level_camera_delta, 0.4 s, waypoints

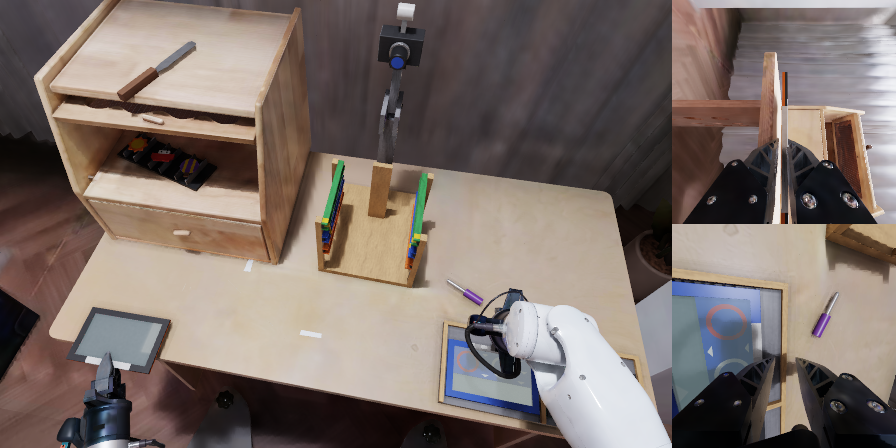R 314 805 293, 7 94 33, 18 -34 92, 25. L -437 845 251, -26 1 96, 0 -100 1, 6. Camera 861, 0 83 56, 100 0 0

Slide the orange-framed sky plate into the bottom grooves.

R500500500500500500499 L542440520493518542494
